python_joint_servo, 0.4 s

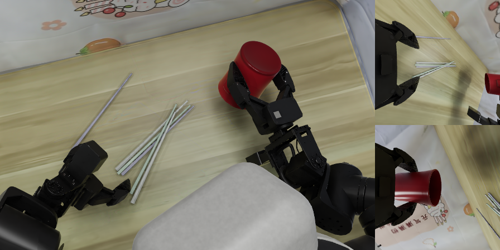R joints 10 -53 52 -115 134 47 40, 411 -211 201, 100 6 -4, -3 88 48, 88. L joints 3 53 -26 -135 20 61 -26, 316 132 61, 25 -50 -83, -89 -45 0, 92. Camera 141 19 1123, 19 -7 -98, -34 -94 0
right.servo_j([0.166, -0.931, 0.902, -2.006, 2.339, 0.814, 0.692])
right.gripper.move(0.088)
left.servo_j([0.045, 0.925, -0.460, -2.363, 0.348, 1.056, -0.448])
left.gripper.move(0.092)

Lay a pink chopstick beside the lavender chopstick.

right.gripper.move(0.068)
left.servo_j([0.044, 0.915, -0.485, -2.402, 0.341, 1.088, -0.431])
